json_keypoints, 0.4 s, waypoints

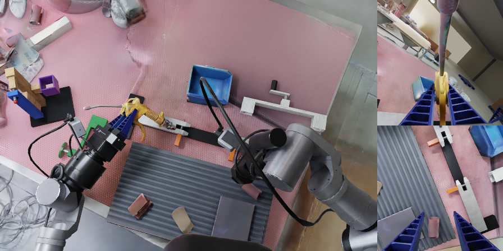R 361 -88 171, 15 30 -94, 87 -48 -1, 53. L 453 211 218, 88 -45 12, -40 -61 68, 23. Camera 137 17 1105, 31 4 -95, 13 -99 0
{"right": {"points": [342.8, -123.9, 283.5, 329.2, -69.8, 171.2, 393.2, -105.3, 170.2]}, "left": {"points": [347.2, 265.7, 203.9, 444.6, 198.2, 232.5, 461.9, 224.5, 203.2]}}

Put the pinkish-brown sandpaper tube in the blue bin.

{"right": {"points": [309.0, -153.4, 257.1, 285.7, -121.8, 137.9, 347.7, -161.6, 138.0]}, "left": {"points": [335.9, 333.0, 221.4, 438.0, 273.0, 243.1, 447.0, 288.0, 233.5]}}
